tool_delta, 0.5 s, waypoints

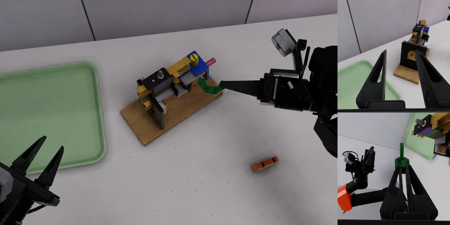R 106 658 300, -97 15 21, 21 92 33, 5. L -202 659 187, 48 0 88, 88 0 -48, 34. Camera 912, 0 93 36, 100 0 0

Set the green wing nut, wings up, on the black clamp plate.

R515506549518496438495 L503494495502501500501
